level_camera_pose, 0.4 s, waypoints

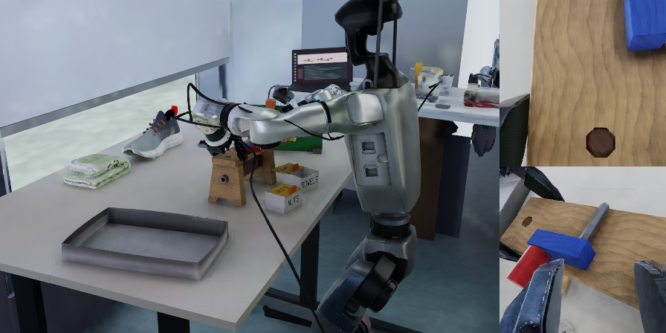R 39 396 1410, -87 43 -25, -6 41 91, 37. L -48 438 1324, 31 77 55, 88 -1 -48, 68. Camera 549, 0 33 94, 100 0 0
R510599602413543475494541591037 L488610581531577555588499452068

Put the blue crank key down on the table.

R508599585421561492538558572034 L488610581531577555588499452027
